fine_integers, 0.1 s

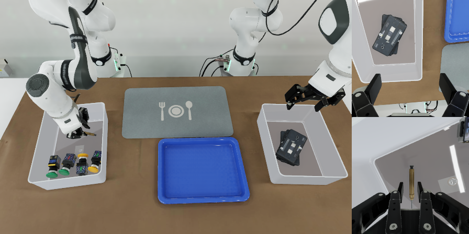R 514 -385 33, -16 7 -98, 95 -26 -18, 30. L 601 399 281, -10 -1 -100, -10 -99 2, 88. Camera 1037 -33 853, -58 3 -81, 3 100 2
51397,-38455,3327,-23763,-17985,1296,3001,60149,39928,28120,31208,-1552,-1504,8756

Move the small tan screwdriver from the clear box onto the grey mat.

51471,-38502,3107,-24069,-18311,1292,3026,60150,39930,28121,31208,-1551,-1503,8760
